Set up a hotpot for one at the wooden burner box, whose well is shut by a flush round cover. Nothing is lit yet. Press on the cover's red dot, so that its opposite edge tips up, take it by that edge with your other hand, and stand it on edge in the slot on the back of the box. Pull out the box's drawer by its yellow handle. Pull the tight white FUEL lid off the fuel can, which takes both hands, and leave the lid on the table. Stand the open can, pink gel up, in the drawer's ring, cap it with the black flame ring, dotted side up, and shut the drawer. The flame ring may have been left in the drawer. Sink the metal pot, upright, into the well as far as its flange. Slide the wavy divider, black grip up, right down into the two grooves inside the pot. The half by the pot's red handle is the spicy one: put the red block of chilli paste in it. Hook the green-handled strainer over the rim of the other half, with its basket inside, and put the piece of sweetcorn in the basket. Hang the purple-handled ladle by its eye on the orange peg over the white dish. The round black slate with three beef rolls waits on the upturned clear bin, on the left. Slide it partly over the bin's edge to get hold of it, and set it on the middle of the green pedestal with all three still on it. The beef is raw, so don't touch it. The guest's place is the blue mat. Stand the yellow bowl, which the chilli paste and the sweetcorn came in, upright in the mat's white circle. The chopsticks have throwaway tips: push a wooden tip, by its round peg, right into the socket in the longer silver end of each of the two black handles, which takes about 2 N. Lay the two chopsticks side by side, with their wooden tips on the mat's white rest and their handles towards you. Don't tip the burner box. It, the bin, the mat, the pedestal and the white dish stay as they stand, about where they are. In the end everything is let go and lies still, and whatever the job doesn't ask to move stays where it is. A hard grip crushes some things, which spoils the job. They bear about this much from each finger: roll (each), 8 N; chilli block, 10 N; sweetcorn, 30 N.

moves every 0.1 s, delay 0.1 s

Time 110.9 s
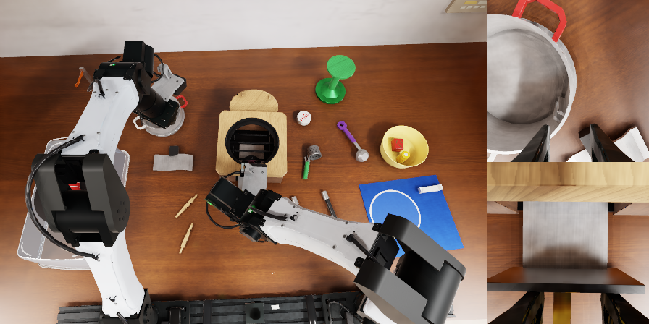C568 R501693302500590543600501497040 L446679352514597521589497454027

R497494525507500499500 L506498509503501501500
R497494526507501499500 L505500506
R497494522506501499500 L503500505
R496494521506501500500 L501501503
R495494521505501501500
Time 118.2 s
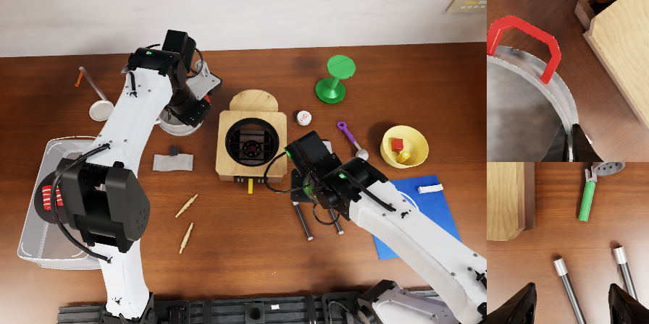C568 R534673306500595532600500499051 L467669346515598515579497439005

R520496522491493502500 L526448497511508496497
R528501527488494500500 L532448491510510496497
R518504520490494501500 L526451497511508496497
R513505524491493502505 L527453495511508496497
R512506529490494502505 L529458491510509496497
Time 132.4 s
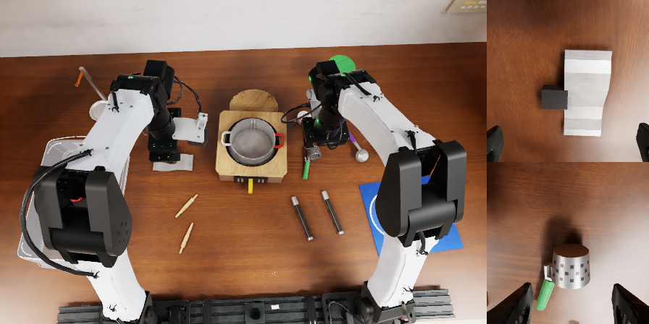C568 R544686336500600500599500511056 L450680333502600502503502400088

L494519493496502502500
L494520493496501502500
L494520492496501502500
L495519492496501502500
L495519492495501502500
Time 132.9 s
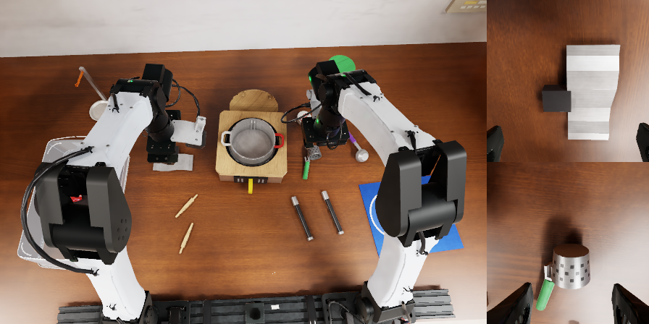C568 R544686336500600500599500511055 L449683334502600503500503400088

L494517492496500502500
L495515492496500502500
L495512491496500502500
L496510491496500502500
L496510491496500502500
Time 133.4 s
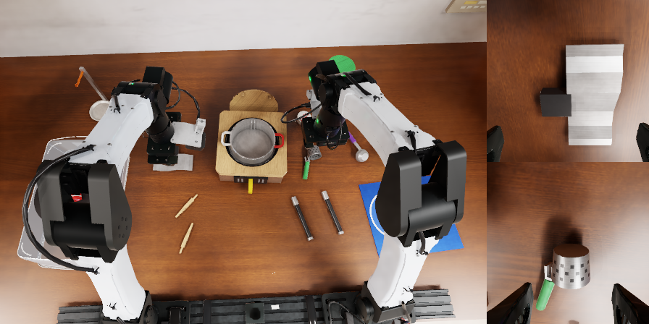C568 R544686336500600500599500511055 L448686334502600503499503400088

L496510492496499502500
L497508494497499502500
L497505496
L498503497
hold
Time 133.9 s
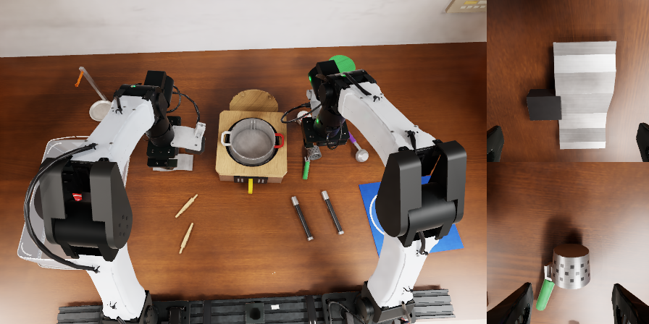C568 R544686336500600500599500511056 L447688332500600500499500400088

hold
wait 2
R501507497498500499500 L500509499499500500500
R501514495497501499500 L499518497498500500500
R501514495 L499518495
R500516497 L499518497
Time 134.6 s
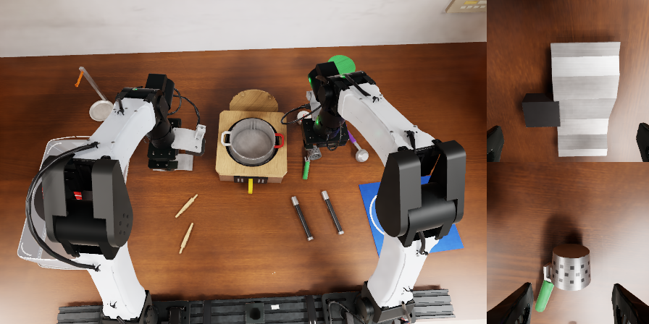C568 R544688336500600499599500511056 L447691331500600499500499400088

R500518499 L500514502501500500500
R500519500498501500500 L500514504
R500520498 L499512501
R500521498497501499500 L499508500
R501521498497501499500 L499503500
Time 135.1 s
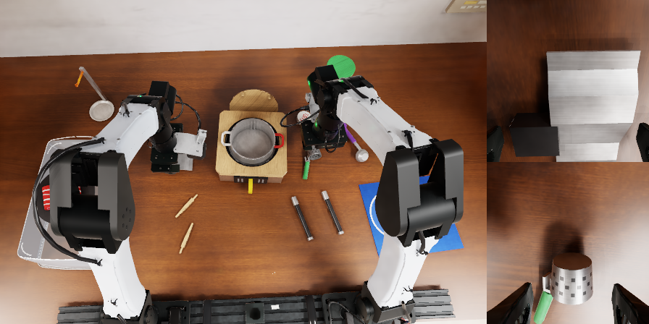C568 R544690337499600502599501511056 L447697332500600499500499400088

R501521498497501499500
R500521498497501499500
R500521498497501500500
R500519496497501499500
R501516495496501499500
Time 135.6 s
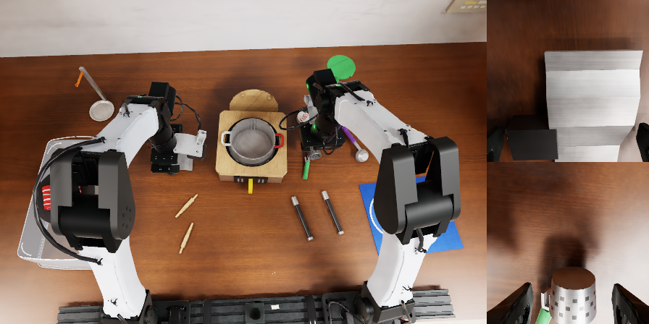C568 R544694338499600503599501511056 L447698332500600499500499400088

R501513496496501499500
R501512497496501499500
R501512497496501499500
R501512497496501499500
R501508498
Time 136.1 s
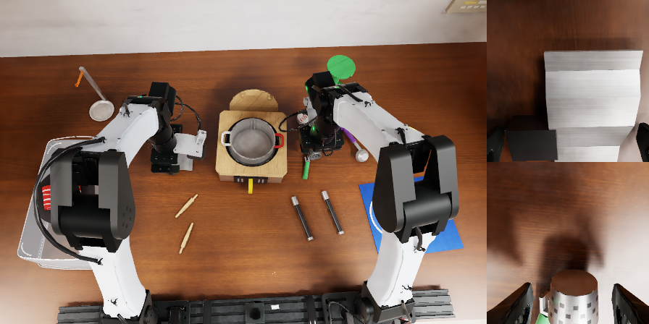C568 R544696337499600501599501511056 L447698332500600499500499400088

R500503500
hold
R500498502
R500498503
R499498503
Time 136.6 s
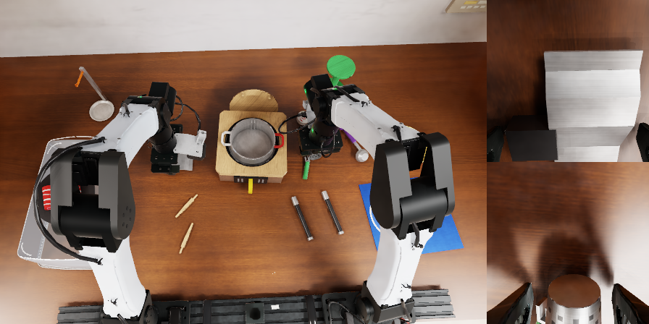C568 R544698336500600499599500511056 L447698332500600499500499400088

R499498503
hold
hold
hold
R500500499500500500460 L501500500501500500460
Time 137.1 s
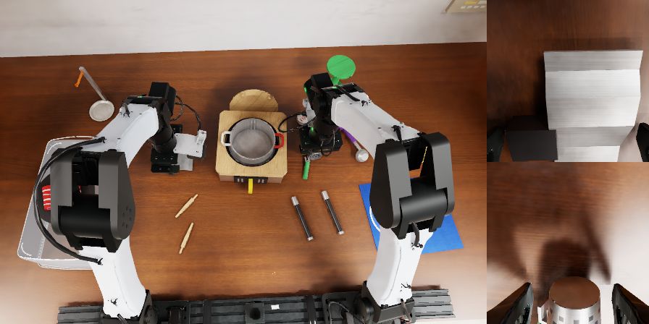C568 R544698337500600500599500510056 L447698332500600499500499400088

R500500500500500500460 L501500500501499500460
R500500500500500500465 L501500500501499500460
R500500500500500500466 L500500499500499500460
R500500500501500500466 L500500499500499500460
hold
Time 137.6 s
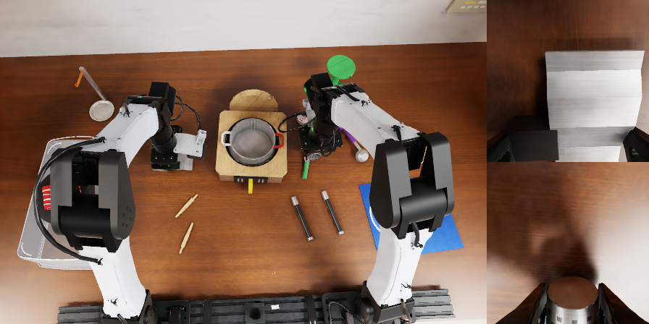C568 R544698337500600500599500510035 L447698332500600499500499400070

hold
R501500498
R500500498
R501500498
R501500498
R501500498
R501500498
R501500498
R500500498
R500500498
hold
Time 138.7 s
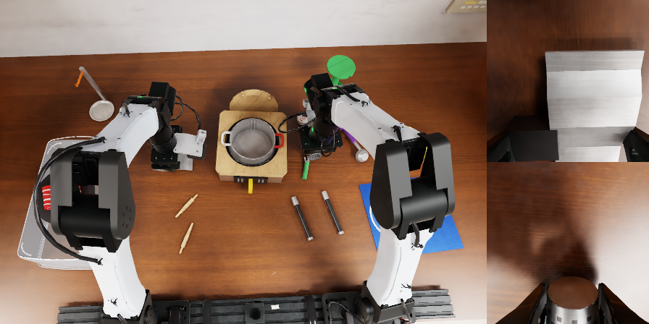C568 R544698337500600500599500510035 L447698332500600499501499400070

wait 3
R499480506503500501490 L502489504502498499490
R497460513506500502490 L503478509504495499490
R499450508504500501490 L505478505503488499490
R498445509504500501490 L506479504502483499490
R498455509505500502490 L507480504503485499490
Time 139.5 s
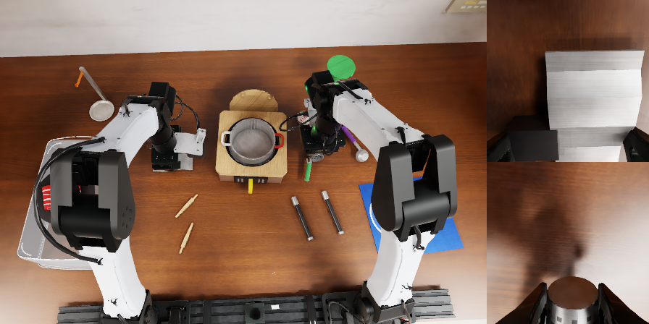C568 R544692334501600496599500510035 L446698331500600498507498400070

R497471512506500502490 L507480507504483499490
R497481512505500502490 L507480509504480499490
R498483511505500502490 L507480508504476499490
R497483512505500502490 L508480510505474499490
R497484512505500502490 L508481510505473499490
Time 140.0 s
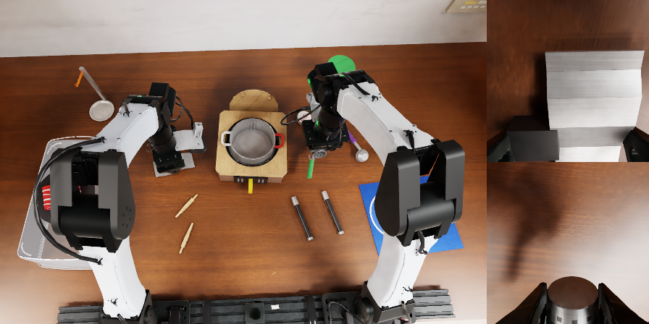C568 R544686334501600496599500510035 L446698330500600496532496405070

R498486510505500502490 L508481510505473499490
R499491505503500501490 L509481510505473499490
R500494503 L510481510505473499490
R500496502 L510481509505474499490
R500498501 L510481509505474499490
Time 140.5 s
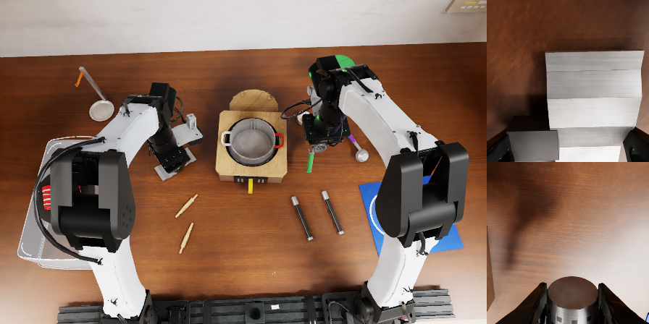C568 R544683337500600500599500510035 L447698330500600496560497420070

L510481509505473499490
L510481509505473499490
L510482509505473499490
L510481509505473499490
L510482509505473499490
